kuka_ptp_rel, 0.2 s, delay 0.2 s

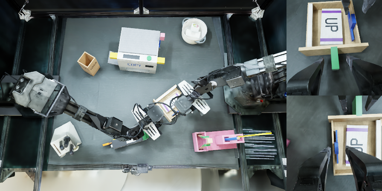R joints 3 -11 53 35 27 -62, -73 -168 61, -28 37 -88, 79 61 0, 26. L joints -24 36 3 67 47 -110, -93 -70 29, 46 -60 -65, -80 -61 0, 41. Camera -236 -4 906, 25 0 -97, -1 -100 0

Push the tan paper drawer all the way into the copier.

R: PTP_REL {A1 0.12, A2 0.70, A3 0.30, A4 1.23, A5 -0.81, A6 -1.28}
R: GRIP(20.0)
L: PTP_REL {A1 0.05, A2 0.03, A3 -0.12, A4 -0.53, A5 0.07, A6 0.59}
L: GRIP(0.0)
